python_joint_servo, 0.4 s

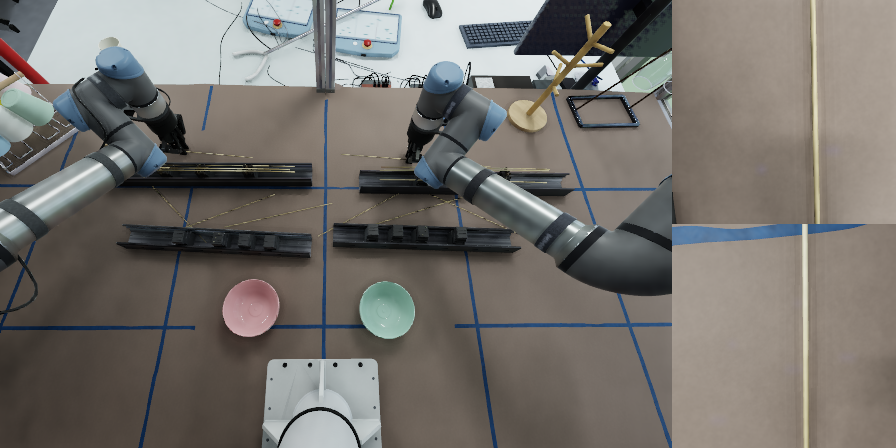R joints 52 -40 50 -68 122 144, 698 -271 13, 0 0 -100, -99 10 0, 19. L joints -59 -134 -44 -121 -128 -125, 727 435 15, 0 0 -100, 99 -10 0, 20. Camera 164 -16 808, 37 -2 -93, -1 -100 2
right.servo_j([0.901, -0.701, 0.866, -1.185, 2.134, 2.508])
right.gripper.move(0.019)
left.servo_j([-1.035, -2.342, -0.762, -2.115, -2.232, -2.188])
left.gripper.move(0.020)

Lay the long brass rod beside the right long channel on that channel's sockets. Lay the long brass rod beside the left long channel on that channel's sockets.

right.servo_j([0.910, -0.711, 0.911, -1.224, 2.138, 2.500])
right.gripper.move(0.000)
left.servo_j([-1.046, -2.327, -0.815, -2.071, -2.237, -2.177])
left.gripper.move(0.000)
